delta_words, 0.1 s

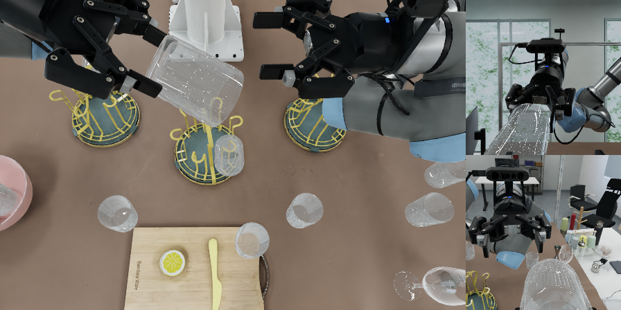R -62 278 233, 86 49 -17, -16 -5 -98, 67. L 50 277 273, -100 0 -7, -7 0 100, 79. Camera 815, 6 91 41, 100 -7 0

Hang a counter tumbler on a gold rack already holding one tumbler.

R left 11 up 5 away 1 cw 4 tipleft 8 close 40 L up 3 cw 1 open 8
